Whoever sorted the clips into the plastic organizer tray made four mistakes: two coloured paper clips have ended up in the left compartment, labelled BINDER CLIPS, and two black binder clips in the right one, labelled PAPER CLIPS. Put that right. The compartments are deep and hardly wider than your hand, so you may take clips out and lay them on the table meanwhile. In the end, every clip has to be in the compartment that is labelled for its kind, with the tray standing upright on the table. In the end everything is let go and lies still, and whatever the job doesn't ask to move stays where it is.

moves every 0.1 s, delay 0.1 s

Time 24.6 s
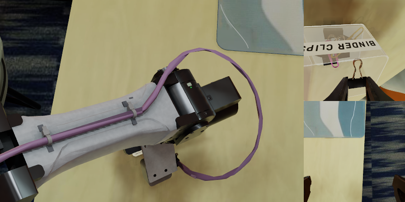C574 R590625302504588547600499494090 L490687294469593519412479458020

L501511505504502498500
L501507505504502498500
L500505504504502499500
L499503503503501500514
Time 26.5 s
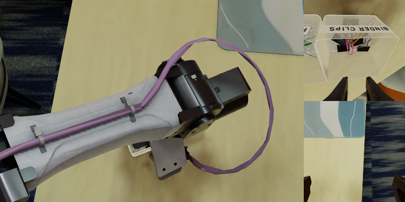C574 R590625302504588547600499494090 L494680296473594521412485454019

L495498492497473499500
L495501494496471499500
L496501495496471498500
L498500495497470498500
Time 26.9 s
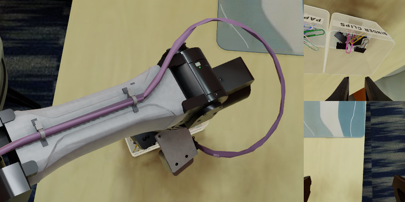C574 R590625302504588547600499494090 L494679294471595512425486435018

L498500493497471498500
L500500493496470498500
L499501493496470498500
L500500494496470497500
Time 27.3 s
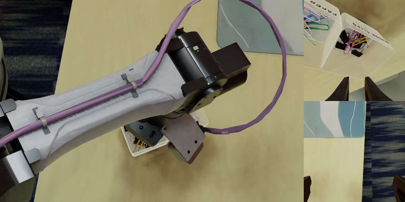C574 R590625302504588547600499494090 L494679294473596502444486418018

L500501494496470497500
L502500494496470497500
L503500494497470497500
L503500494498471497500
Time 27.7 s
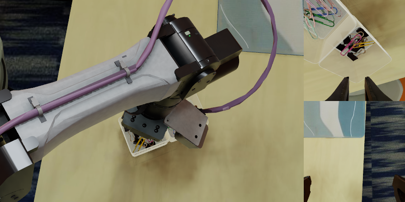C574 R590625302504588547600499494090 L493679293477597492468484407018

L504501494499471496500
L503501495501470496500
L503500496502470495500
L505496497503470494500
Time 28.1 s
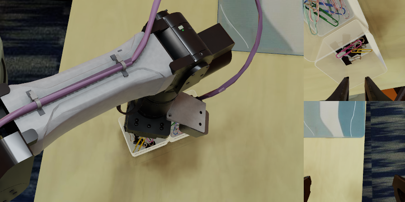C574 R590625302504588547600499494090 L493681291481597484493483402018

L507492498504470492500
L508491499505470491500
L507493499505470491500
L508494500505469492500
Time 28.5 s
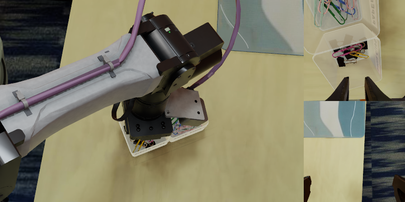C574 R590625302504588547600499494090 L493682289489598482519484403018

L508494501504469492500
L509494501504469492500
L508494501504469492500
L509494501505470491500
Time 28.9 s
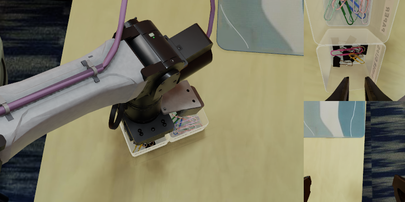C574 R590625302504588547600499494090 L494682288497598482544486412018

L509493502505471491500
L509493503505476492500
L509493504504481493500
L508493504504487494500
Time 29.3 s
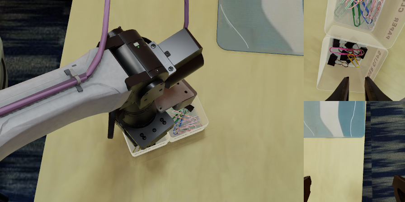C574 R590625302504588547600499494090 L495683287505599485564486424018

L506493503503492495500
L504493503503495496500
L504492502503496496500
L503492502503497497500
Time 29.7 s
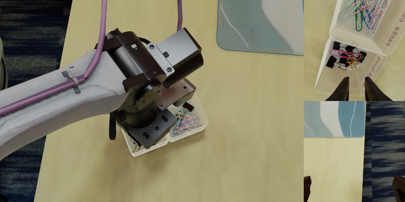C574 R590625302504588547600499494090 L496683288507599487569485429018

L502492502503498497500
L502492502503498497500
L502492502503498497500
L502492502503498497500
L502492502503498497500
L502492502503498497500
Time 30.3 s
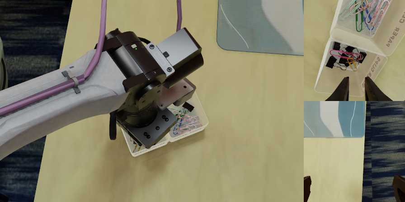C574 R590625302504588547600499494090 L496683288508599487569485429018

L502493502502498497500
L502496501
hold
hold
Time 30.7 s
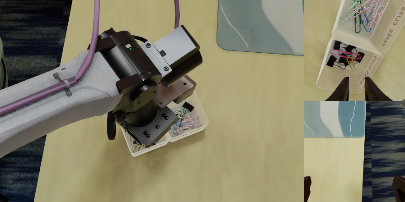C574 R590625302504588547600499494090 L496681288510599489570485430018

hold
hold
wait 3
L499505501501500500500
L499510501502500501500
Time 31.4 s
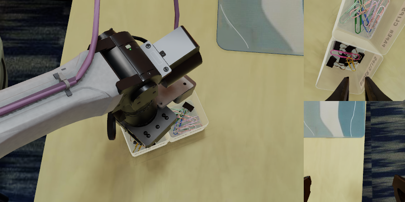C574 R590625302504588547600499494090 L496681288511599489570485430018

L499517502503499501500
L500519503504499501500
L501518504504499501500
L502516505504499501500
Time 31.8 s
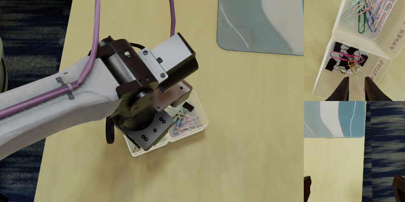C574 R590625302504588547600499494090 L495685288510599489571485431018

L502515505503500501500
L502516503
L501516502
L500517501
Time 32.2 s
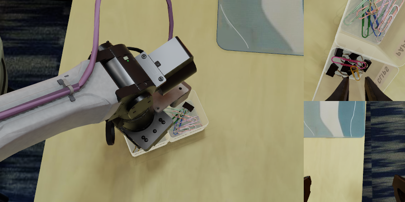C574 R590625302504588547600499494090 L496688289512599492572486432018

L499519501
L498518500500501503500
L498517500500501503500
L499515500500501503500
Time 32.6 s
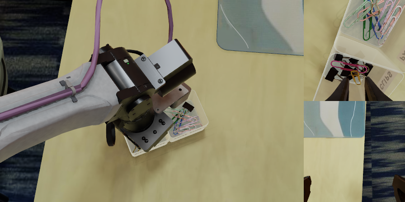C574 R590625302504588547600499494090 L496690289512599492572486432018

L499513501500501503500
L498512500500500504500
L498512500500501504500
L498512500500501504500
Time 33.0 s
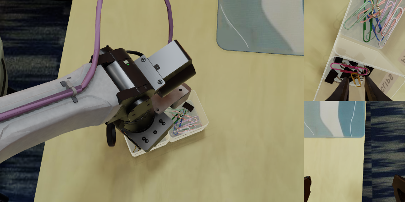C574 R590625302504588547600499494090 L496690289512599493572486432018

L498512500500501504500
L498512499500501504500
L498511499500501504500
L498509499500501503500
L499506499
L499506499
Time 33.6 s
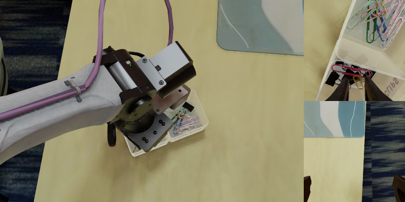C574 R590625302504588547600499494090 L496692289511599493572487432018

L499506499
L499506499
L499506499
L499506498
L499506498
L499506499
L499506498
L499506498
L498506499
L499506499
L499506498
L499506498
L499506498
L499506499
L499506499
L498507498
L498508498
L498508498
L499506498
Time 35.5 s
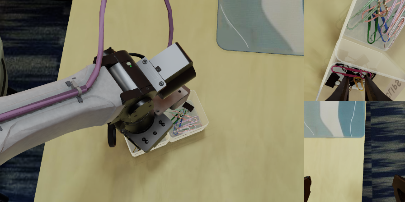C574 R590625302504588547600499494090 L495693289510599493572487432018

L500505499
L499505499
L499505499
L499505499
L499505499
L499505499
L499504499
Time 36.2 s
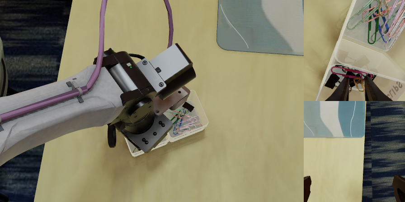C574 R590625302504588547600499494090 L495693289510599493572488431018

L499503499
L500502499
L500502499
L500502499
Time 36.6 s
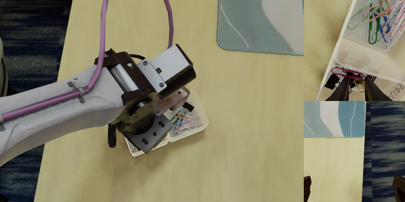C574 R590625302504588547600499494090 L495693289510599493572488431018

L500502499
L500502499
hold
hold
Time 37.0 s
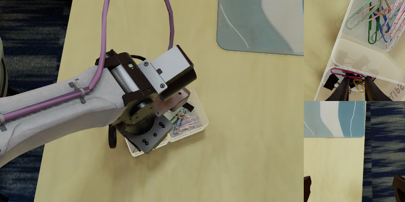C574 R590625302504588547600499494090 L495694289510599493572488431018

hold
hold
hold
hold
hold
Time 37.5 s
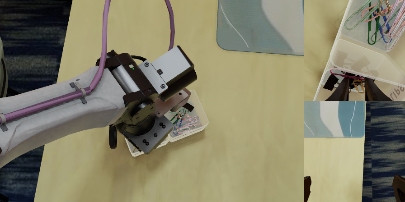C574 R590625302504588547600499494090 L495694289510599493571488431018

hold
L500498501
L500497501
L501497501500500500495
L501497501500500500495
L501497501500500500494
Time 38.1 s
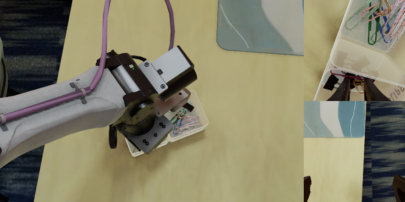C574 R590625302504588547600499494090 L495694289509599493571488431014

L501496501500500500495
L501496501500500500495
L501497501500500500495
L501497501500500500495
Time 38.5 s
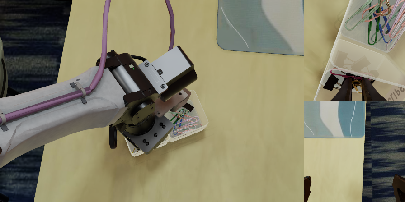C574 R590625302504588547600499494090 L495694289509599493571488431011

L501497501500500500507
L501494501
L501491501
L502485503
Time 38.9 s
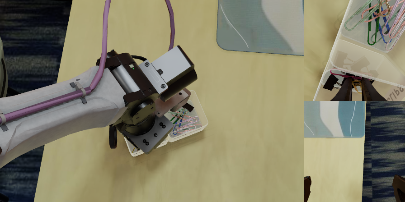C574 R590625302504588547600499494090 L495694289509599493571488431011

L503481505
L504475508
L504471510
L501465508
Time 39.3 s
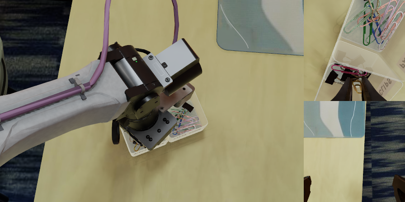C574 R590625302504588547600499494090 L497689290509599493571488431010

L498461504
L495462501
L493462500
L493470500
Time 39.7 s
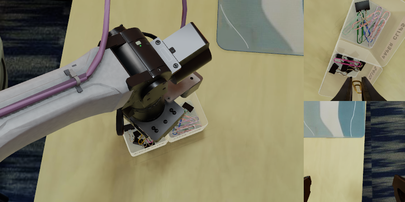C574 R590625302504588547600499494090 L499680291509599492571488431010

L494478501
L495483501
L497485503501499497500
L499484504502499496500
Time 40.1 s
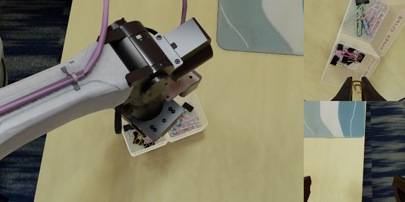C574 R590625302504588547600499494090 L497677290506599491571489431010

L500485504502499496500
L500485505502499496500
L500484505502499496500
L500484505502499496500
L500484505502499496500
L500484505502499496500
L501484505503499496500
L501486504502500496500
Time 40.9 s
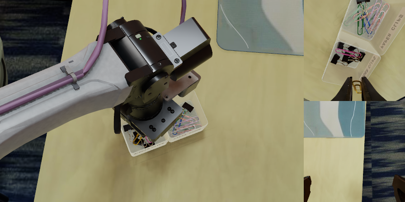C574 R590625302504588547600499494090 L497677290506599490571489431010

L501488503502500496500
L501489503502500497500
L501489503502500497500
L501489503502500497500
L501489503502500497500
L501489503502500497500
L501490503502500497500
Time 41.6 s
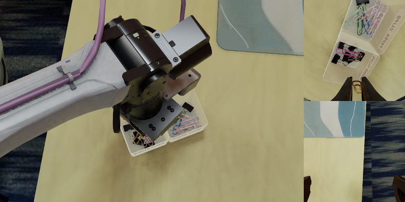C574 R590625302504588547600499494090 L497676290507599491571489431010

L500493503
L499497502
hold
hold
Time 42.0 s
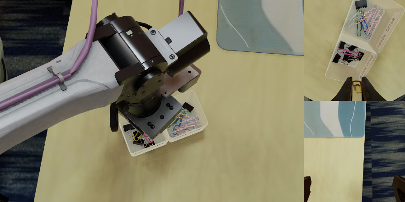C574 R590625302504588547600499494090 L497673291509599493571488431010

hold
L506501502499503500500
L511501503499507500500
L522503505497513501500
L529511504495519504500
L532520502494522506500
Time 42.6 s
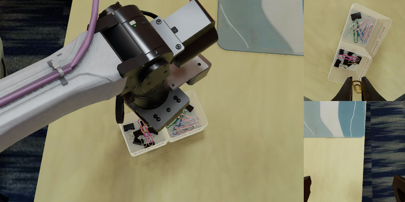C574 R590625302504588547600499494090 L502669295512599495566488426010

L530522498493524507500
L527523493492525507500
L525525491492525507500
L513533489493518507500
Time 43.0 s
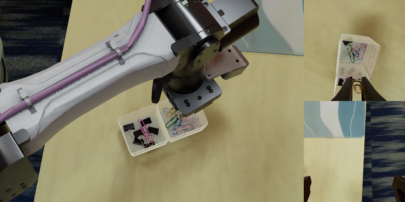C574 R590625302504588547600499494090 L514672300509599492549489414010

L504540487493511507500
L497543486493506506500
L498546488495504504500
L501545488495502503500
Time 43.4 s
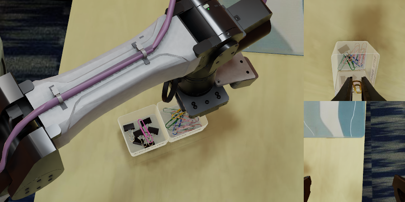C574 R590625302504588547600499494090 L515678299503599488540488409010

L503540489497502501500
L506531490
L505528489
L506521490
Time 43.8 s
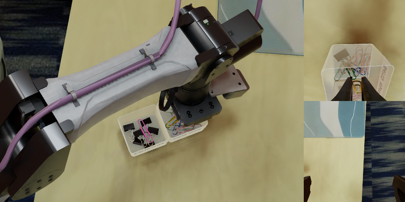C574 R590625302504588547600499494090 L514687297501599487540487409010

L505516491
L504514490497501500514
L502513490497501501507
L502511490497501501500
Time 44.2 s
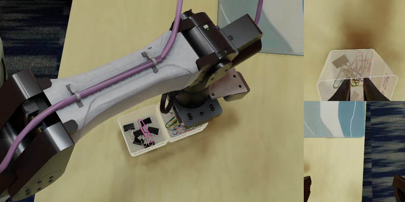C574 R590625302504588547600499494090 L515689298502599488539488409017

L501512489497501501500
L501511489497501502500
L501511489497501502500
L501510489497501502500
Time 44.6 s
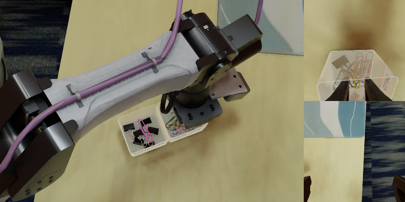C574 R590625302504588547600499494090 L515689298503599488539488409017

L501506491497501502500
L500502492497500502500
L498494495497499502500
L497488497498498501500
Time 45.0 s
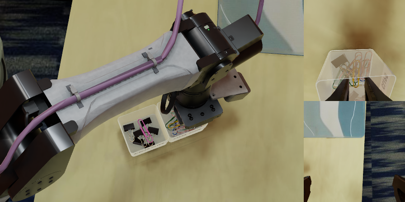C574 R590625302504588547600499494090 L515689297502599488539488409017

L496489498502493502500
L495491497506488502500
L494490498510483502500
L493491500512480502500
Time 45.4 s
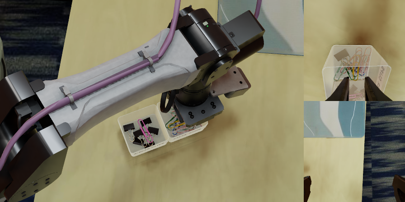C574 R590625302504588547600499494090 L514685298502599490544490411017

L496493501513480502500
L497496502513480502500
L498500502510483502500
L498502501508486501500
